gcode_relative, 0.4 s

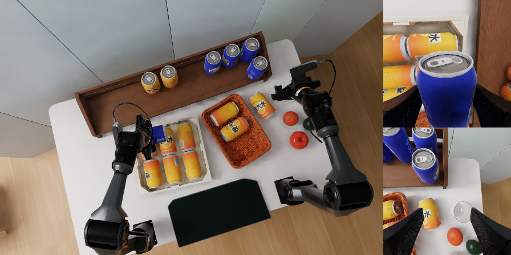R 374 -378 227, 51 -9 -86, 0 -99 11, 76. L 345 164 156, 13 -18 -97, 99 -7 14, 65. Camera 187 45 1152, 14 -4 -99, -28 -96 0

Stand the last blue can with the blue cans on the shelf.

T1 G91 G1 X-26.8 Y-4.9 Z-17.1 A-0.6 B6.2 C-0.4 S76.3
T2 G91 G1 X0.0 Y0.0 Z0.0 A0.0 B0.0 C0.0 S24.2
